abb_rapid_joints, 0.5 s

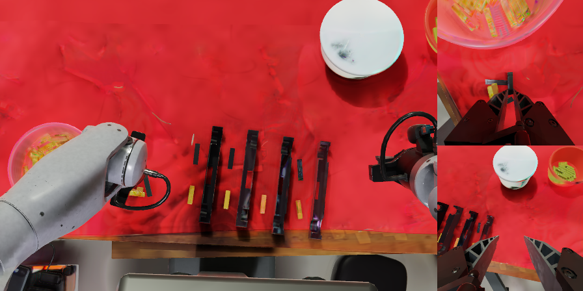R joints -93 -24 37 -105 78 22 -29, 261 -283 163, 33 5 -94, 15 -99 0, 43. L joints 82 -62 -33 -65 -136 -18 47, 234 179 13, 0 0 -100, 97 -23 0, 9. Camera 98 14 1086, 19 1 -98, 4 -100 0
T_ROB_R: MoveAbsJ [-93.4,-23.7,37.4,-104.5,77.7,21.7,-28.7], vmax, fine, tool0;
T_ROB_R: g_MoveTo 43.2;
T_ROB_L: MoveAbsJ [81.7,-62.3,-33.3,-64.9,-136.3,-18.1,46.5], vmax, fine, tool0;
T_ROB_L: g_MoveTo 8.9;

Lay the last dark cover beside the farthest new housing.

T_ROB_R: g_MoveTo 44.4;
T_ROB_L: MoveAbsJ [82.0,-56.4,-31.8,-78.5,-134.0,-21.1,53.5], vmax, fine, tool0;
T_ROB_L: g_MoveTo 5.4;
